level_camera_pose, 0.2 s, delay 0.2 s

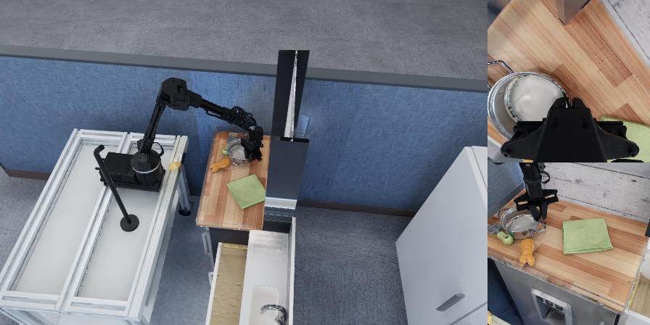R 28 996 814, -1 100 0, 65 1 -76, 8. Camera 1028, 0 78 62, 100 0 0
R507749454499600500565501424008

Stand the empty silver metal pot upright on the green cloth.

R507741454500600499565499424000
